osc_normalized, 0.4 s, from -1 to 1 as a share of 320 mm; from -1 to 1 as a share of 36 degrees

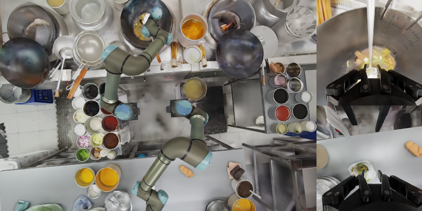R -648 64 181, 0 0 -100, -14 -99 0, 45. L 724 -17 106, 22 17 -96, -15 98 14, 36. Camera -14 -1 1349, 4 -3 -100, -8 -100 3

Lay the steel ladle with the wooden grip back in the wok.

[0.000, 0.000, 0.000, 0.000, 0.000, 0.000, -0.04, 0.025, 0.010, 0.232, -0.117, -0.214, 0.026, 0.18]
